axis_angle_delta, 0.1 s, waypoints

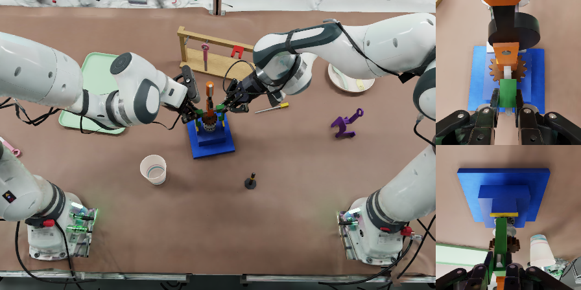R 332 -23 180, -17 69 -71, -97 -25 -1, 17. L 303 73 180, 13 -48 -87, -96 -26 0, 17. Camera -262 6 1100, 44 -1 -90, 1 -100 2

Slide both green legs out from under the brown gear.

right position: -0.3 -0.2 0.1; rotation: -0.57 -0.18 0.80 0.4; gripper: 0.0
left position: 0.0 0.1 0.1; rotation: -0.16 0.43 -0.89 0.5; gripper: 0.0
